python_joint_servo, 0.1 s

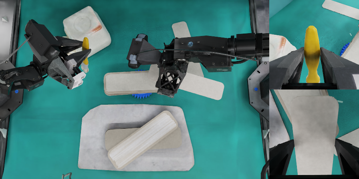R joints -6 9 14 0 66 11, 30 -100 121, 0 -2 -100, 96 -28 1, 55. L joints -12 -23 49 72 46 -98, 74 135 230, 57 -66 -49, -76 -65 0, 20. Camera -153 3 811, 20 0 -98, 1 -100 0
right.servo_j([-0.097, 0.155, 0.248, 0.006, 1.157, 0.197])
right.gripper.move(0.055)
left.servo_j([-0.211, -0.410, 0.853, 1.263, 0.805, -1.715])
left.gripper.move(0.020)

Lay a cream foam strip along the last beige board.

right.servo_j([-0.030, 0.208, 0.182, 0.005, 1.171, 0.163])
right.gripper.move(0.051)
left.servo_j([-0.174, -0.506, 0.970, 1.316, 0.784, -1.737])
left.gripper.move(0.017)
